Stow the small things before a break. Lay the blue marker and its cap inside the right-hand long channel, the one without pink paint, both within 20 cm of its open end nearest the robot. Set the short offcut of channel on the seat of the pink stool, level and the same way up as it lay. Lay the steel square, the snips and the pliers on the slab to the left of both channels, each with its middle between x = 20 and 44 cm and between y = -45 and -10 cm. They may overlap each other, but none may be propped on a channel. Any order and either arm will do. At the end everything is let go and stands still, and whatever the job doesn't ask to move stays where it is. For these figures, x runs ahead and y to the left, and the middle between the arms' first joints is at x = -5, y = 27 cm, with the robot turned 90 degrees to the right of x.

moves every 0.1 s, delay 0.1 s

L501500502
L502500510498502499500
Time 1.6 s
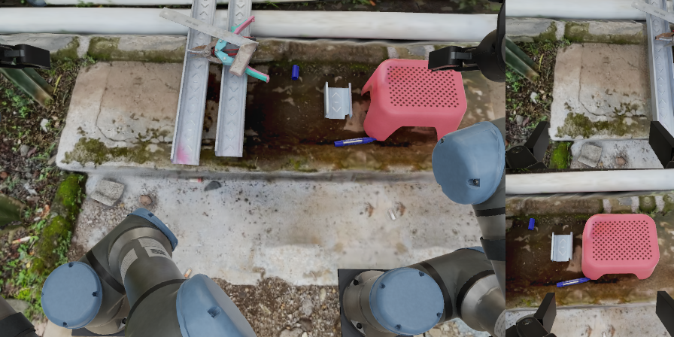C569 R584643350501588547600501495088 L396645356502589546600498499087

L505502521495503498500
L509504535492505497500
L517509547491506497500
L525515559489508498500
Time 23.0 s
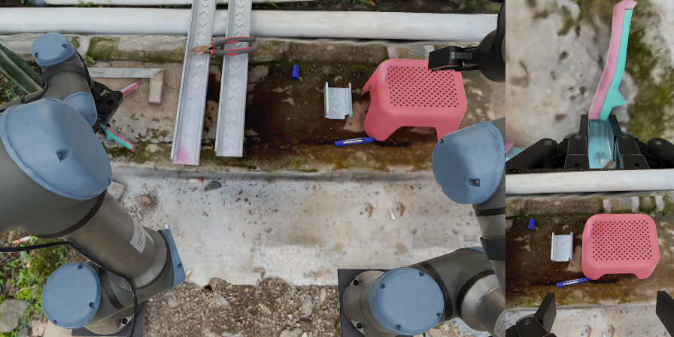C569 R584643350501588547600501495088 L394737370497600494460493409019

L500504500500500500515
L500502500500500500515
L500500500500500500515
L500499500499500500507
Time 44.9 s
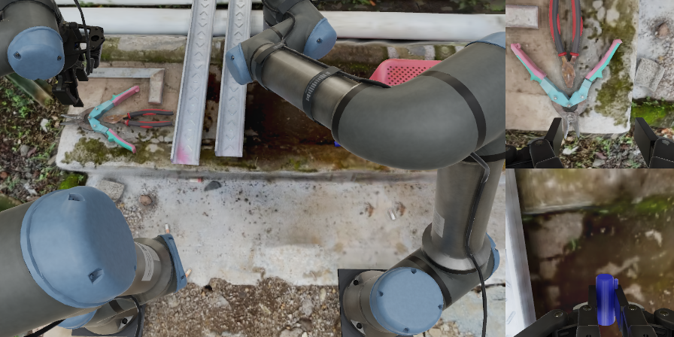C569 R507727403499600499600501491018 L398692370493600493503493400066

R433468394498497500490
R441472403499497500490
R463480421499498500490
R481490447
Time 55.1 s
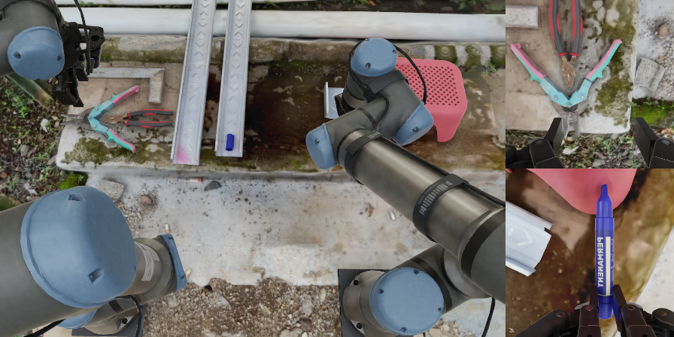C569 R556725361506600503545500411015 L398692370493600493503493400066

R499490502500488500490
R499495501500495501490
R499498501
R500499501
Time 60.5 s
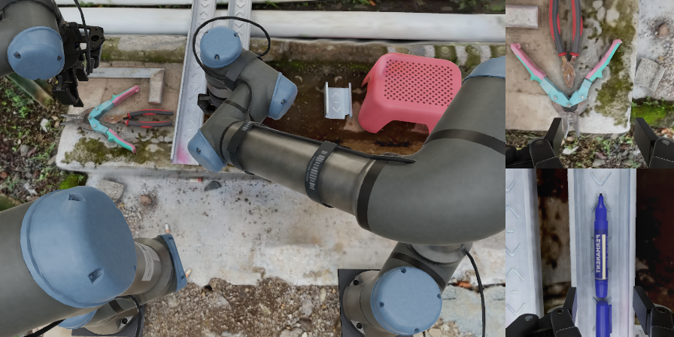C569 R481721370499600509600502494059 L398692370493600493503493400066

R500499501500500500522
R500499501500500500510
hold
hold
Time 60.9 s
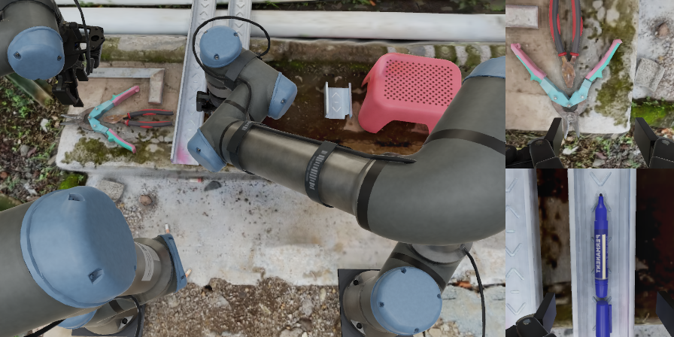C569 R481721370499600509600502494088 L398692370493600493503493400066

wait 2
R507501505
R528505519
R558509536498500499500
R588515548496500499500
R609517550495500499500
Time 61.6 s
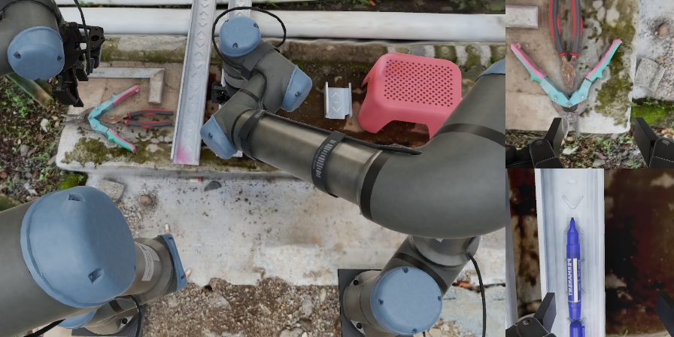C569 R494723378499600508600501494088 L398692370493600493503493400066

R621518546496500500500
R624517535496500500500
R615516523496500500500
R593513512497500501500
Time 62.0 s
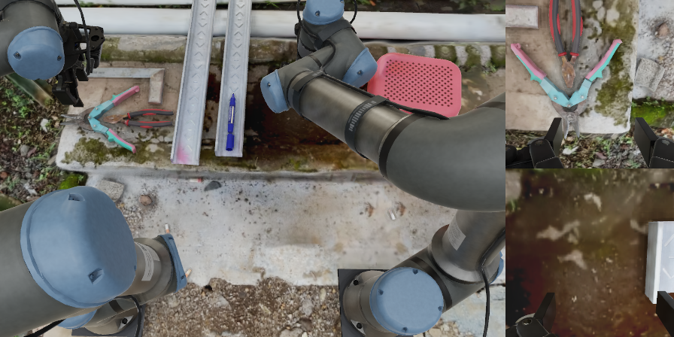C569 R536728393500600503600501494088 L398692370493600493503493400066

R560509505
R527505501
R507503499
R500502499
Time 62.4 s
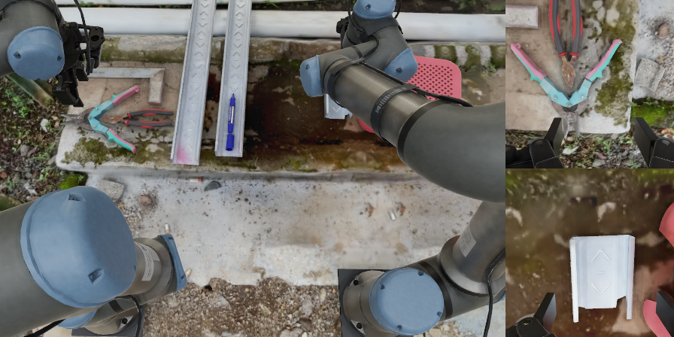C569 R556731396499600501600501494088 L398692370493600493503493400066

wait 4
R500507499
R500512499
R500517500
R499516500499500501500
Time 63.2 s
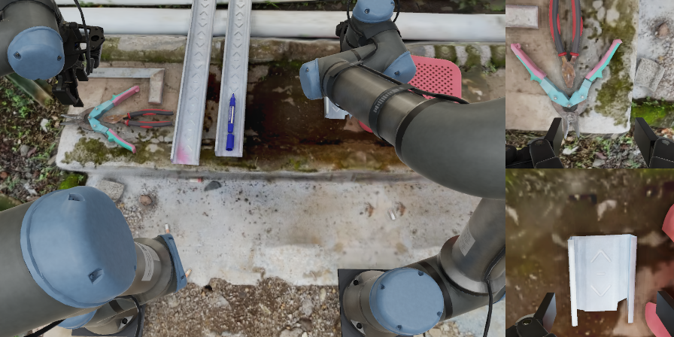C569 R556733395498600501600502494088 L398692370493600493503493400066

R500500500500500500500
R500500500
R500488500
hold
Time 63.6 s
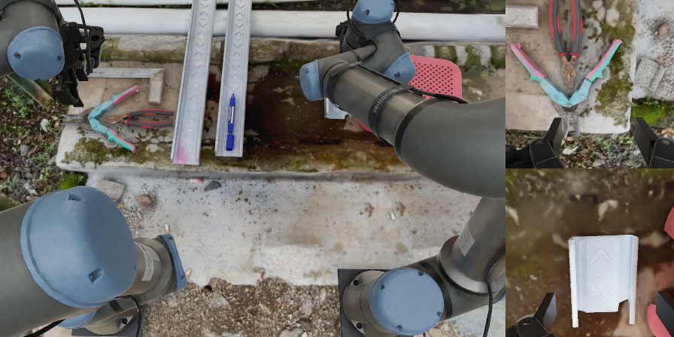C569 R556734395498600501600502494088 L398692370493600493503493400066

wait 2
R497498500
R494497500
R492496500
R493497501
R494497501500500500460
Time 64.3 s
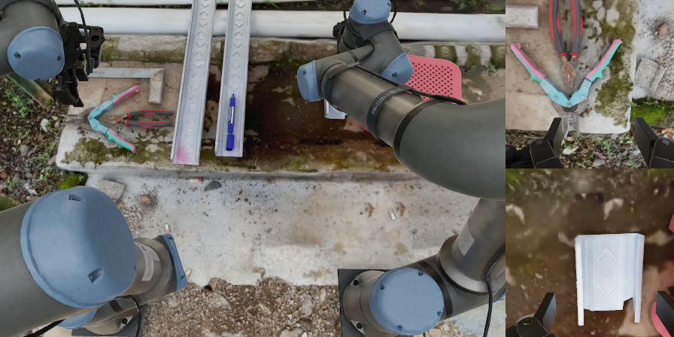C569 R554733395498600501600502494088 L398692370493600493503493400066

R494498501499500500460
R494498501499500500460
R494499502500500501460
R495500501500500501473
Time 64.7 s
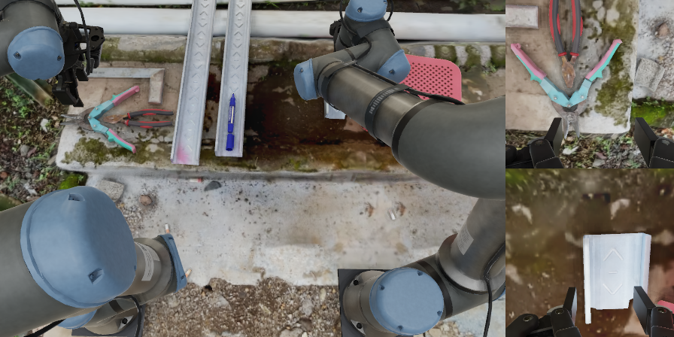C569 R552733395498600501600502494049 L398692370493600493503493400066

R495500501500500501482
R496501500
R496500501
R497500501
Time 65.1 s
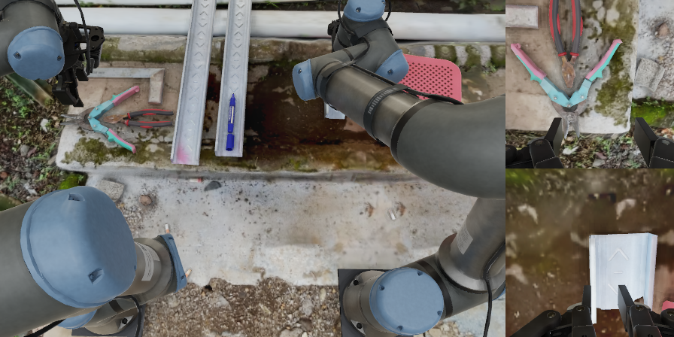C569 R551733395498600501600502494026 L398692370493600493503493400066

R496499501
R497500501
R496500501
R497500500
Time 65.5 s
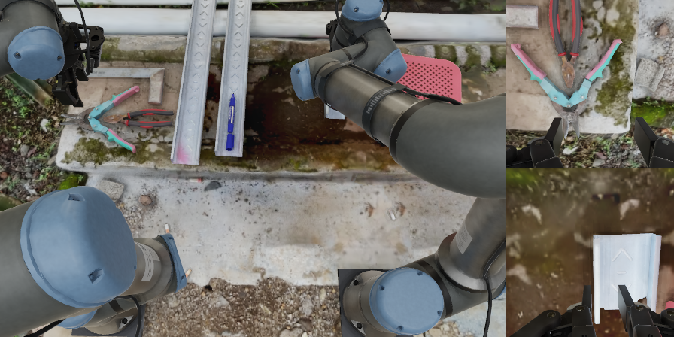C569 R550733396498600501600502494026 L398692370493600493503493400066

R496500500
R497500501
R497500501
R497499501499500500500
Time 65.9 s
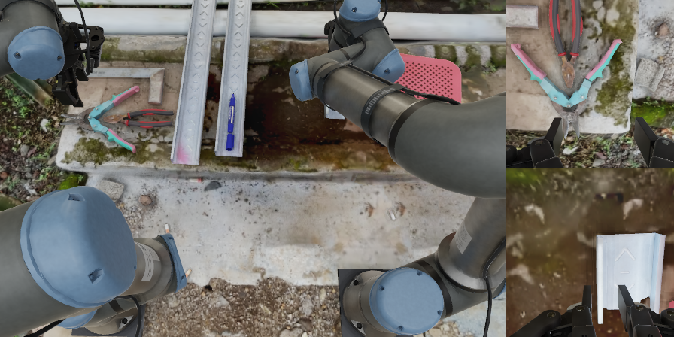C569 R549733396498600501600503494026 L398692370493600493503493400066

R497499500
R497500501
R499501500
R499500501
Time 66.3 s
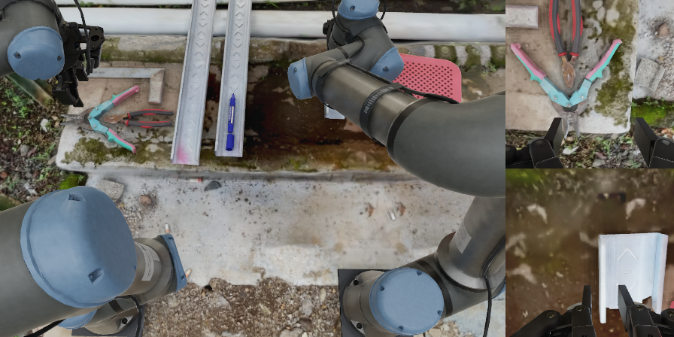C569 R548732396498600500600502494026 L398692370493600493503493400066

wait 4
R500506500
R500512500499500501500
R499518500
R500518499
R500518499500499501500
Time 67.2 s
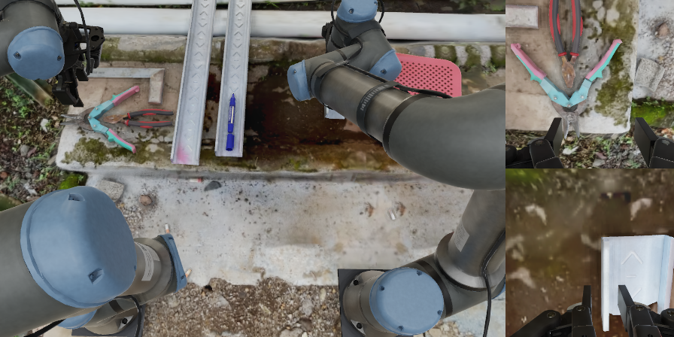C569 R547736396497600499600503494026 L398692370493600493503493400066

R500517499
R500514499
R501510499
R501507499
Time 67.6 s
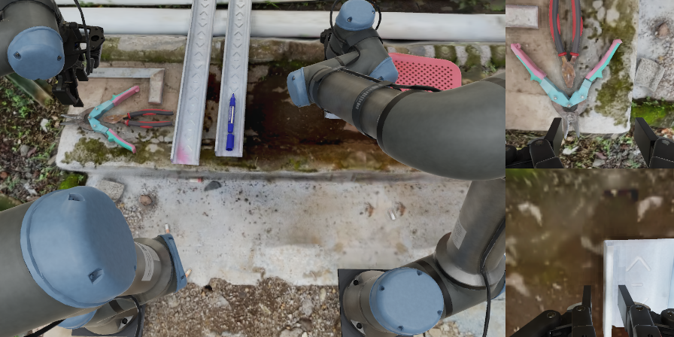C569 R547742396496600499600504495026 L398692370493600493503493400066

R501506499
R501506499
R501504499499500500474
R501503500499500500474
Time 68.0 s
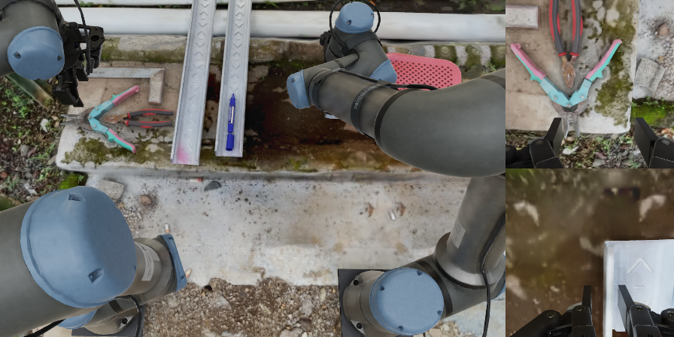C569 R547743396496600499600504495025 L398692370493600493503493400066

R500501500499500500476
R500501500500500500493
hold
hold
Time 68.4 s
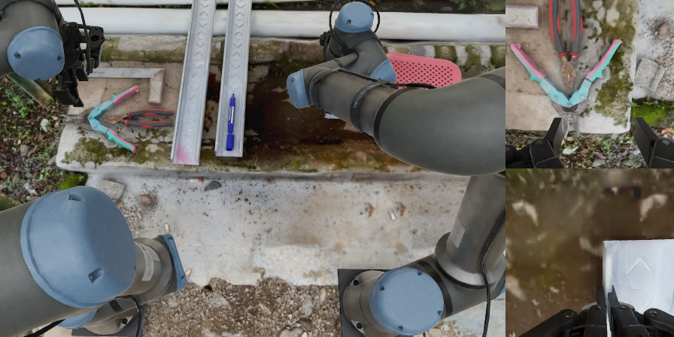C569 R547744396496600498600504495004 L398692370493600493503493400066

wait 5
R501494499
R501488499
R500483500
R500481502
R500481502
R500480501
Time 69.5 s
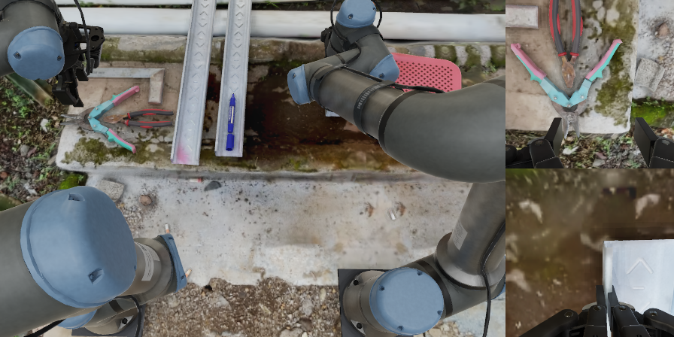C569 R547739395496600498600504495004 L398692370493600493503493400066

R500481502
R500482501
R500482501
R500482501
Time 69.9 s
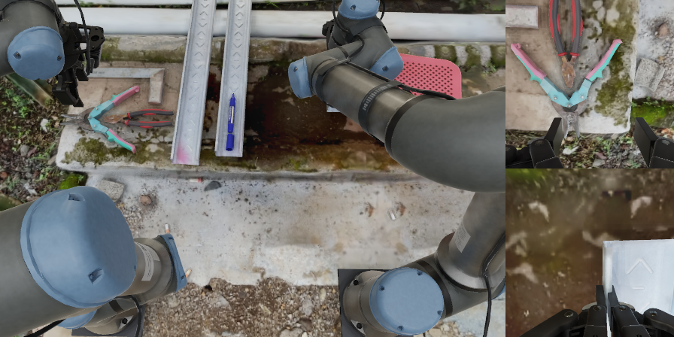C569 R547732395496600498600504495004 L398692370493600493503493400066

R500481502
R500481502
R500480501
R500481501
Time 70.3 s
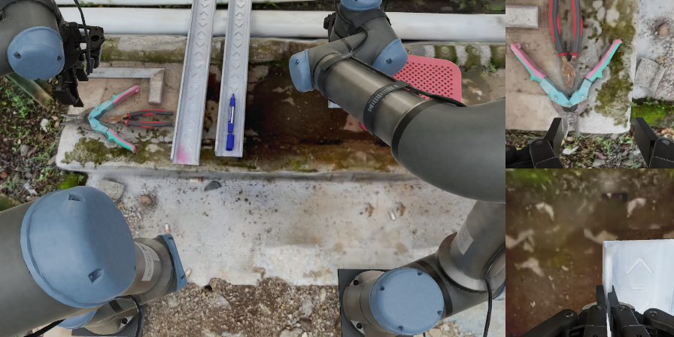C569 R547727396496600498600504495004 L398692370493600493503493400066

R500481501
R500482501
R500482501
R500482501
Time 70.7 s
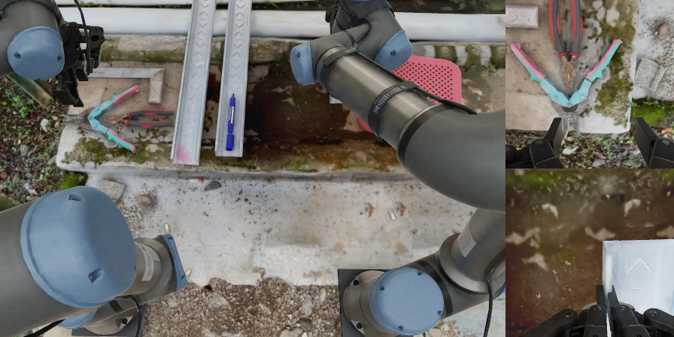C569 R547721395496600498600504495004 L398692370493600493503493400066

R500481502
R500481501
R500481501
R500481501
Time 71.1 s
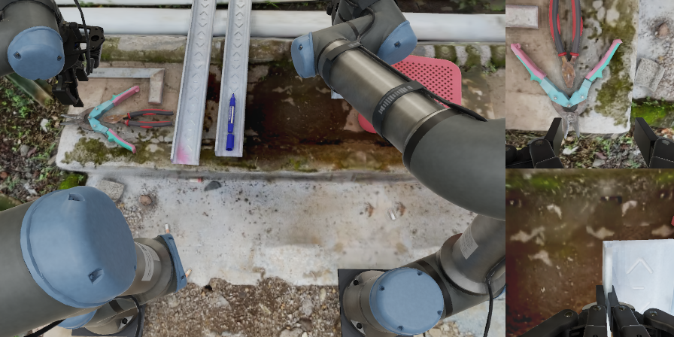C569 R547716396496600498600504495004 L398692370493600493503493400066

R500480501
R500482501
R500488501
R500494501
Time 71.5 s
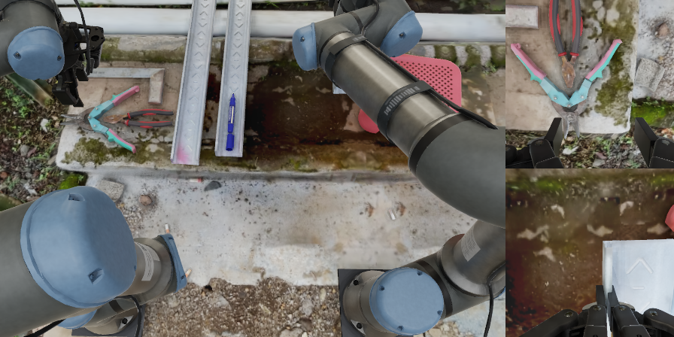C569 R547710396496600498600504495004 L398692370493600493503493400066

R500497501
R500497501
R500498501
hold
hold
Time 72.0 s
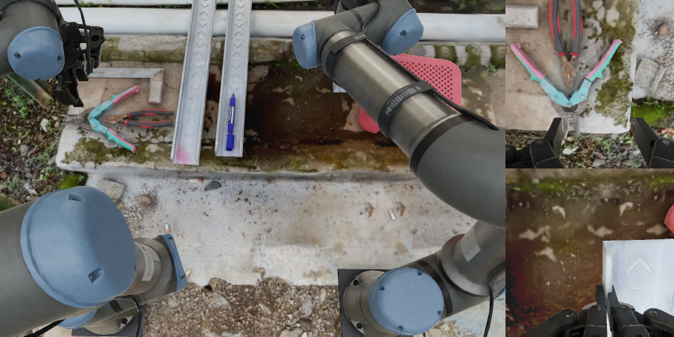C569 R547709396496600498600504495004 L398692370493600493503493400066

hold
R514499501
R550499504499499499497
R594498503498498497497
R621498497496497496497
R617499489496497496497
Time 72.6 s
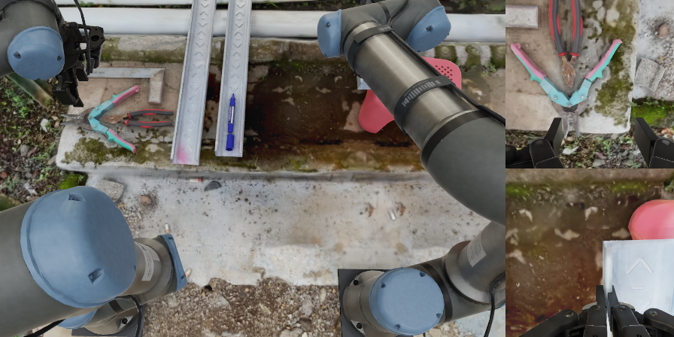C569 R568708397498600497600502497004 L398692370493600493503493400066

R584500487497498498497
R541501492
R511502497
hold
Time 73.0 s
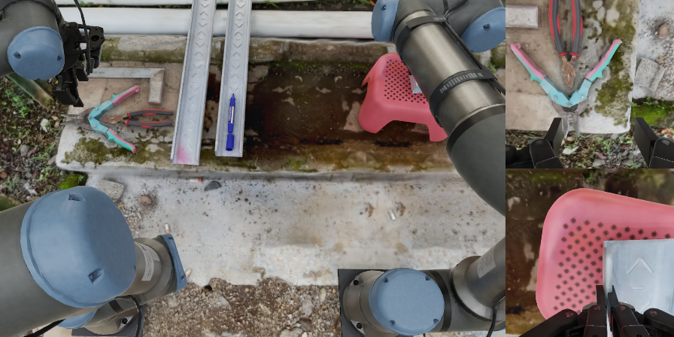C569 R595708393500600494600500499004 L398692370493600493503493400066

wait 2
R498507498501500498497
R496512497502500497497
R496512496502500497497
R498507498
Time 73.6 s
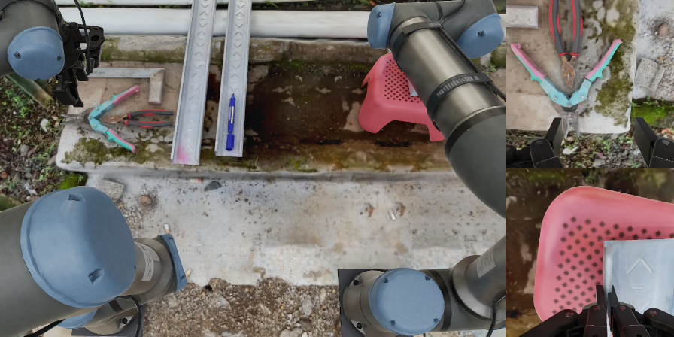C569 R595710392502600495600498499004 L398692370493600493503493400066

R500504499
R500505500
R500505500
R500504499500500500519
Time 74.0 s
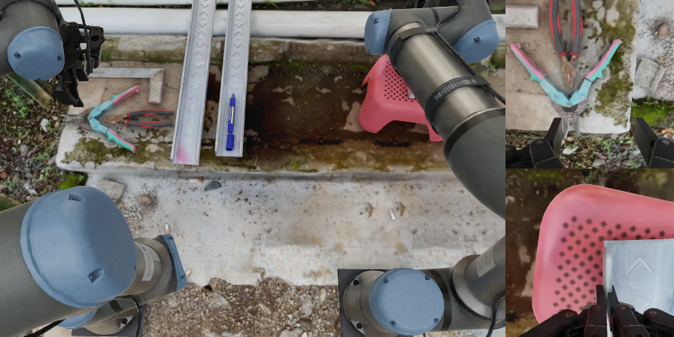C569 R594712392503600496600497499004 L398692370493600493503493400066

R500501499500500500519
R500500499500500500518
R499498500500500500505
R499492500
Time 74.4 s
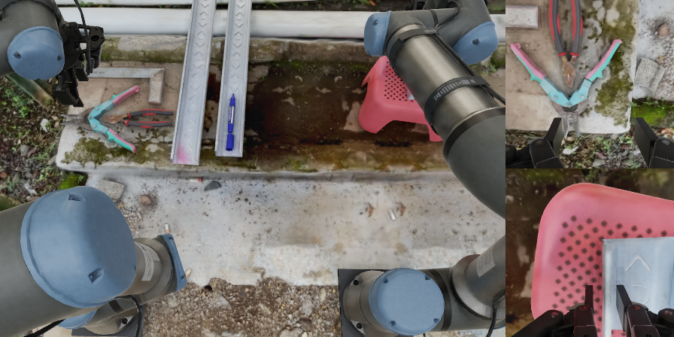C569 R594713392503600496600497499023 L398692370493600493503493400066

R500487500
R500482500
R500482500
R500482500
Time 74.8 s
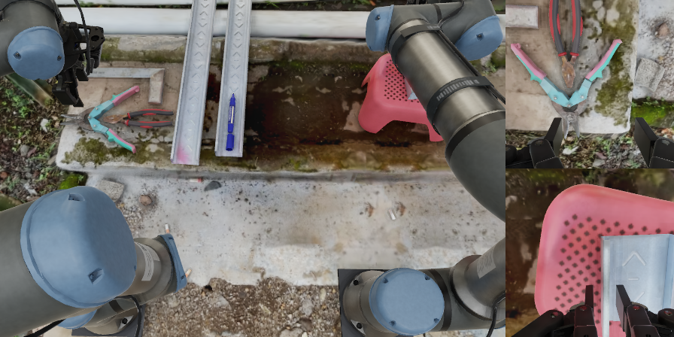C569 R594709392503600496600497499023 L398692370493600493503493400066

R500483501
R500483501
R500487501
R500493500
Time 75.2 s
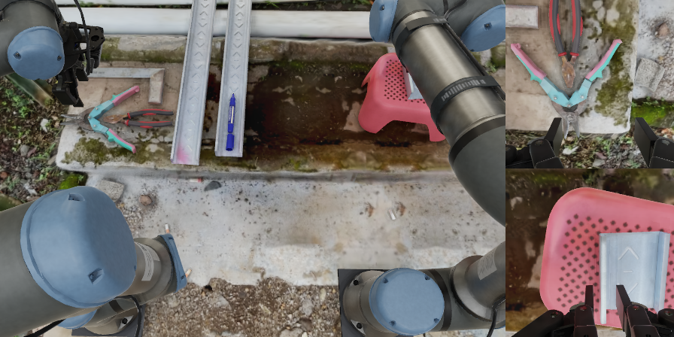C569 R594703392503600496600497499023 L398692370493600493503493400066

hold
hold
hold
R499484497
R499449488
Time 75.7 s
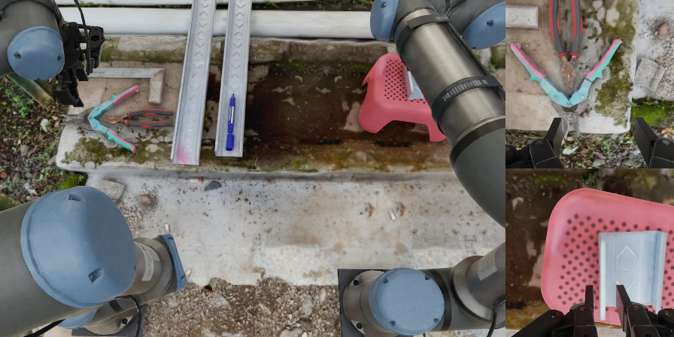C569 R594701392503600496600497499023 L398692370493600493503493400066

R499418477
R499422475
R499458485
R499488496
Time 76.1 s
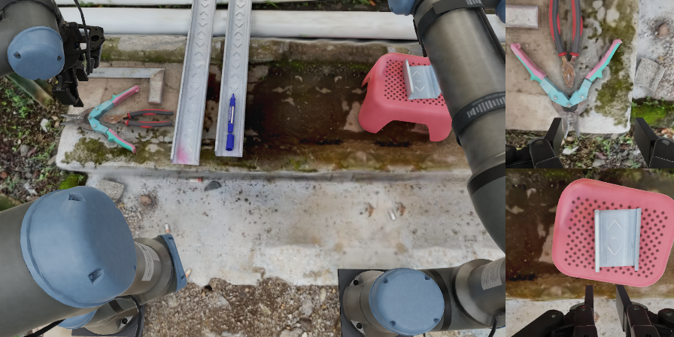C569 R594678385503600496600497499023 L398692370493600493503493400066

hold
hold
hold
hold
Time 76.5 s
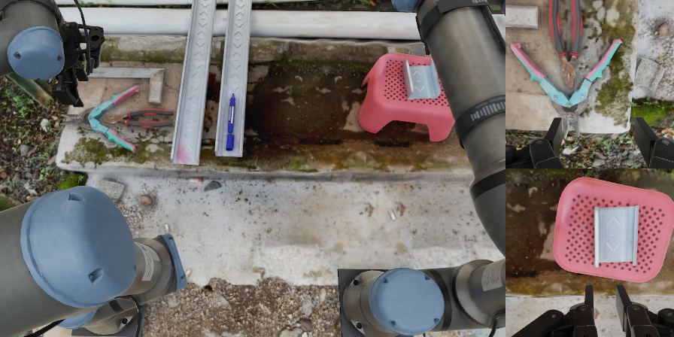C569 R594676385503600496600497499023 L398692370493600493503493400066

hold
hold
hold
hold
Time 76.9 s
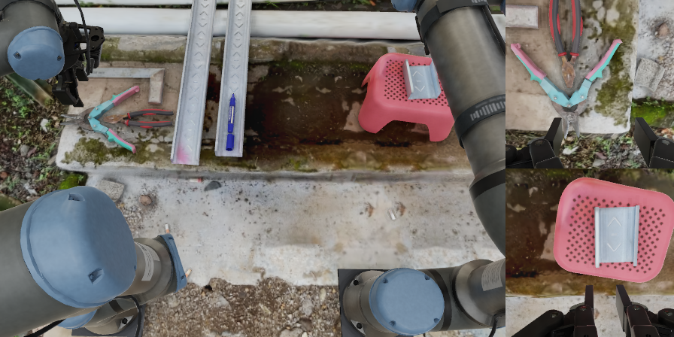C569 R594677385503600496600497499023 L398692370493600493503493400066

hold
hold
hold
hold
